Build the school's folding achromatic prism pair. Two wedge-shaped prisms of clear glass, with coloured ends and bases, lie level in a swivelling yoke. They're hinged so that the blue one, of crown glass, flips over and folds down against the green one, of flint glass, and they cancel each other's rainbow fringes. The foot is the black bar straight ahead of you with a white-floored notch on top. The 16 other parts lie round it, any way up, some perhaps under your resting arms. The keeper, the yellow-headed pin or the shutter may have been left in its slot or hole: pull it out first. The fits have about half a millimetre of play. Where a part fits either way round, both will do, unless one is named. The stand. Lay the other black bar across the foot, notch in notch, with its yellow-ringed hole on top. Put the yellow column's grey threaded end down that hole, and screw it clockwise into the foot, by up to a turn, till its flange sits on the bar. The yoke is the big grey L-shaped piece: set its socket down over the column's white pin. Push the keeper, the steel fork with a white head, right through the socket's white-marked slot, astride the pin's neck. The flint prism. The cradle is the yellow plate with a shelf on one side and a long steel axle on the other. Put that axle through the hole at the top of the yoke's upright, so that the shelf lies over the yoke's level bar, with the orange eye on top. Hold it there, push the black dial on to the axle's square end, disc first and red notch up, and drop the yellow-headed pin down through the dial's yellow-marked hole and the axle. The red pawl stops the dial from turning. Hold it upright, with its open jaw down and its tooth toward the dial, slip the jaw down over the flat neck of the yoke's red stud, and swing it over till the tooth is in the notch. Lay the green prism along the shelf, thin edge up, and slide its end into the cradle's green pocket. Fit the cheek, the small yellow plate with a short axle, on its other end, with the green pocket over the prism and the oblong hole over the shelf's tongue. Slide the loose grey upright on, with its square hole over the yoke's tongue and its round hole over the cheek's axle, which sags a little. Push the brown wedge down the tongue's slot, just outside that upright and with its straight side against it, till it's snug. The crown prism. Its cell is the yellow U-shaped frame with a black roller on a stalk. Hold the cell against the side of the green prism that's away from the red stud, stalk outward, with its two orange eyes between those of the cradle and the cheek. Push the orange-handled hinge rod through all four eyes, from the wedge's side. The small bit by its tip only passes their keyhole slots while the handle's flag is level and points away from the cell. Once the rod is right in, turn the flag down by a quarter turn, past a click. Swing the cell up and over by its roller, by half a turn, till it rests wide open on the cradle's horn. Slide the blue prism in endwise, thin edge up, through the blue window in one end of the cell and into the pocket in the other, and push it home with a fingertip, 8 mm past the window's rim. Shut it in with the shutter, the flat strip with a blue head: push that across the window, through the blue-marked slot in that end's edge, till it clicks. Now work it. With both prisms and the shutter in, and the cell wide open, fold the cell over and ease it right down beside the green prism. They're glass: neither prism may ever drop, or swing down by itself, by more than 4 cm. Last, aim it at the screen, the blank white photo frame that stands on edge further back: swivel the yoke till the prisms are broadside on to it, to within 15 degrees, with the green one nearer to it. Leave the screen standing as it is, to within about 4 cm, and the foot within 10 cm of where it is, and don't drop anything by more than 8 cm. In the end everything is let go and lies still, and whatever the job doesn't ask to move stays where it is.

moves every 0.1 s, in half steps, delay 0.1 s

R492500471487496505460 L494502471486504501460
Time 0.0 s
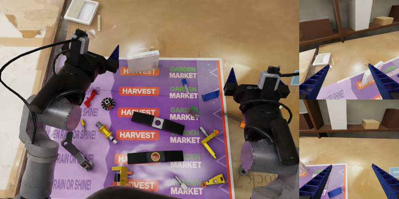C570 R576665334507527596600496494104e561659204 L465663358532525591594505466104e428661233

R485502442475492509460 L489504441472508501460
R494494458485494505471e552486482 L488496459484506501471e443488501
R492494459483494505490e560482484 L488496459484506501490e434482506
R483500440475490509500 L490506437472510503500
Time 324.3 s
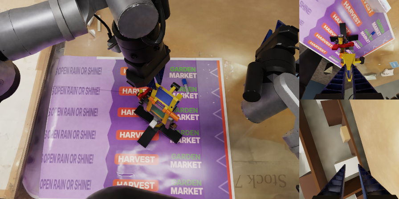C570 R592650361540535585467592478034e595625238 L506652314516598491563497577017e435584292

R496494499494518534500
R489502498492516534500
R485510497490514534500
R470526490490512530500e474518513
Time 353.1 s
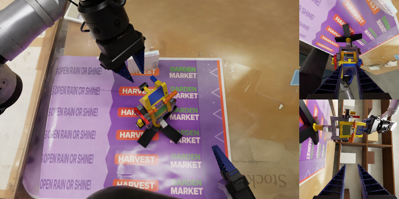C570 R544668277450494587493401489032e610620203 L493653321527592472572500569035e431592293

L504514499
L502514498500504500500
L504516497500506500500
L504516499500506500500
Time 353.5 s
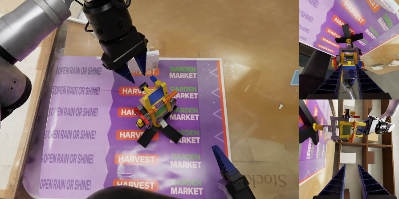C570 R544668277450494587493401489032e610620203 L494655321526592471576500566035e435593293

L504516499500506498500e508494500
L500510498e502492500
L494502503
hold
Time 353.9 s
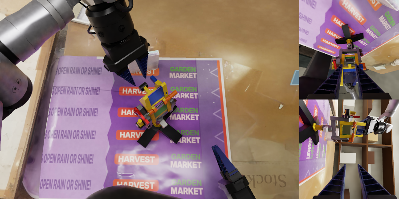C570 R544668277450494587493401489032e610620203 L494658320526592469578499563035e436593293

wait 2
L504508497
L505516495
L504520491
L503518493
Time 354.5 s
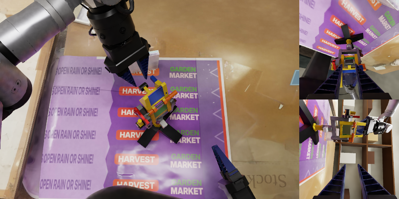C570 R544668277450494587493401489032e610620203 L495660320526592470578499563035e435594293

L503516493
L503516493
L503516493
L503514495
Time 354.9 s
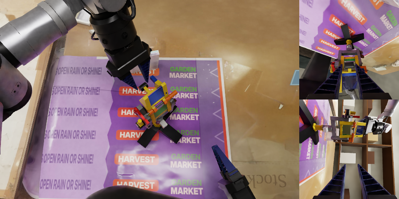C570 R544668277450494587493401489032e610620203 L496663319526592470578499563035e435595293

L501510496500500502464
L500504498500500502464
L500502498500500500477
L500502498500500500477
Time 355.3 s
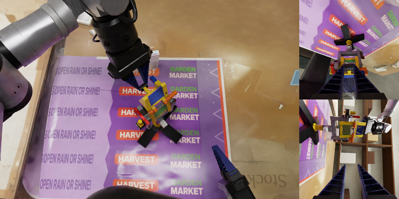C570 R544668277450494587493401489032e610620203 L496664318526592470578499563024e435596293

L500502498500500500477
hold
hold
hold
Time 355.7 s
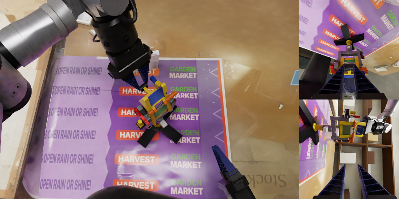C570 R544668277450494587493401489032e610620203 L496664318526592470578499563024e434596293

hold
L502486498
L503468495
L508456490
L512458486498500498490
L515462481
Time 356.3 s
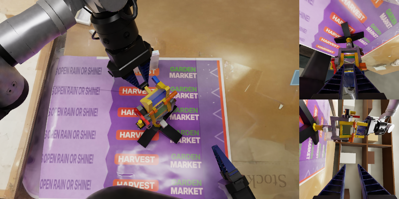C570 R544668277450494587493401489032e610620203 L497658317526592470577499564024e434593293

L517462481
L520466476
L519470474
L521474472498502498490
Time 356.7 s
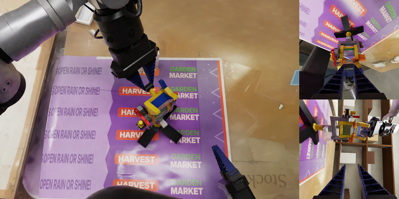C570 R544668277450494587493401489032e610620203 L501652313526592470577499564024e434590293

L525478469
L524484467
L526488467e498484498
L524496467498502498490e500488500
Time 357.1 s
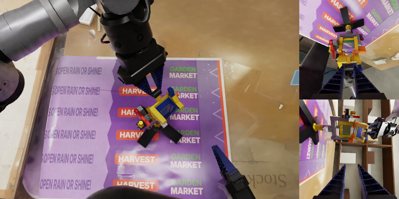C570 R544668277450494587493401489032e610620203 L506648307527591469577499564024e434589293

L523502469
L521508470
L522512467
L520518468500502500490
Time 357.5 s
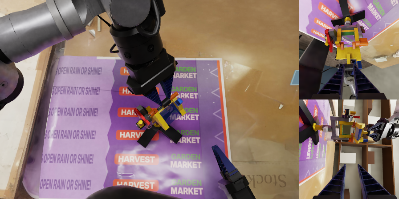C570 R544668277450494587493401489032e610620203 L511648300528590468577499564024e434588293

L519522470
L517526472498500500490
L516528475
L514532479498500500490
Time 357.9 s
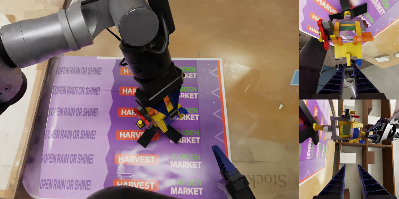C570 R544668277450494587493401489032e610620203 L516653295529590468577498564024e435590293

L512534479
L509538484498502498490
L506538487
L503524493
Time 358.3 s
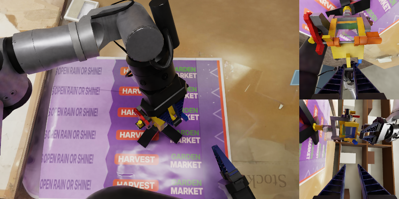C570 R544668277450494587493401489032e610620203 L519660291529590467577498563024e436594293

L501516496
L502518498
L499520496
L500520498
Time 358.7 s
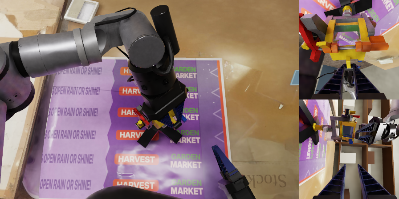C570 R544668277450494587493401489032e610620203 L519664291529589466577498563024e437596293

L500512498
L498510498
L498512500
L498512500498500500490e500518498
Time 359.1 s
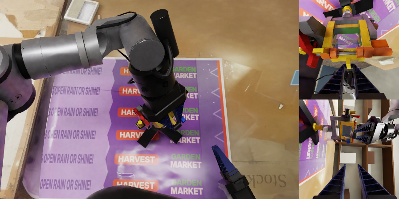C570 R544668277450494587493401489032e610620203 L519667291529589466577498563024e437598293

L498514500e500518498
L496514501
L496512501
L496508501
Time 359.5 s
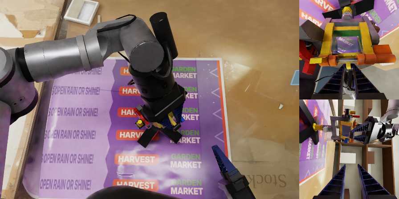C570 R544668277450494587493401489032e610620203 L519669291530589466577498563024e437600293

L496504499
L496502499
L496502499
L496502499
L496502499
L498502500
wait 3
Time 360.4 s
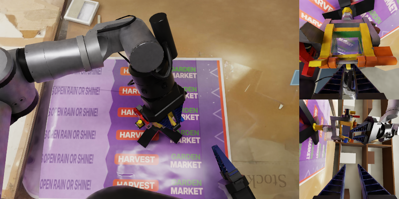C570 R544668277450494587493401489032e610620203 L519670291530589466577499563024e437600293

hold
L491502494500514500490
L484502489500528500490
L484500491498532500490
L484498493498532500490
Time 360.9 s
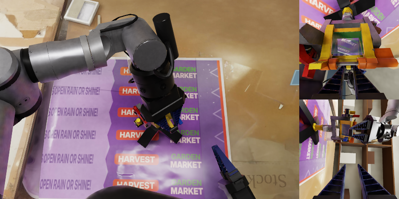C570 R544668277450494587493401489032e610620203 L517670289525589462586498552024e439601293

L491498498500516502490
L491498498500514502490
L487498496500522500490
L489498496500520500490
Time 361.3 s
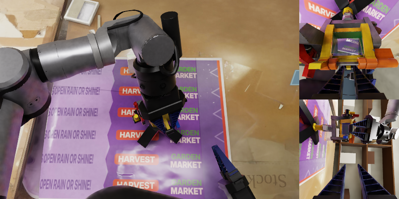C570 R544668277450494587493401489032e610620203 L514670288518589458593499537024e443601292

L489498498500520500490
L487498498500524500490
L489498498500520502490
L496498501502508502490
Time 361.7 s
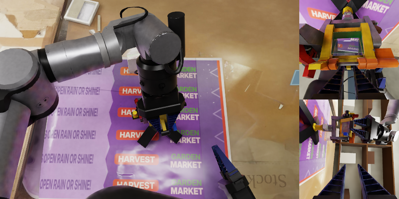C570 R544668277450494587493401489032e610620203 L512670287510589455598499521024e447601292

hold
hold
hold
hold
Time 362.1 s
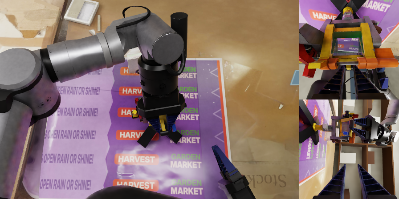C570 R544668277450494587493401489032e610620203 L511670287509589455598500519024e448601292

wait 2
L500500500500500498514
L500500500500500498511
L502500500500500500508
L504500499
L504500499
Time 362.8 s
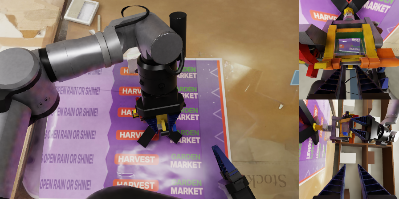C570 R544668277450494587493401489032e610620203 L511670287509589456598500519034e447600292

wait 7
L500478512
L496456523
L497440525
L496436523
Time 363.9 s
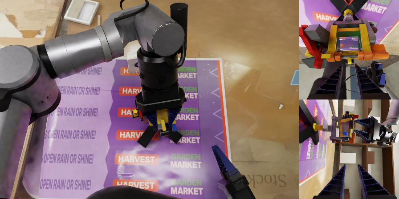C570 R544668277450494587493401489032e610620203 L510664290509589456598500518034e449597292

L497430519
L497428517
L500458510
L501488504e500482500
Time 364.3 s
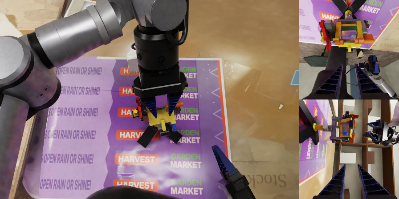C570 R544668277450494587493401489032e610620203 L510651294509589456598500519034e450591292

Le498488500
hold
hold
hold
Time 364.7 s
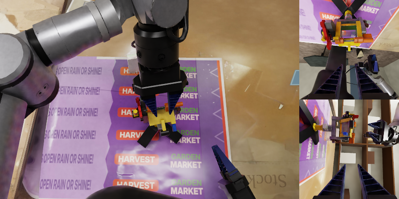C570 R544668277450494587493401489032e610620203 L510651294509589456598500519034e450589292

hold
hold
hold
hold
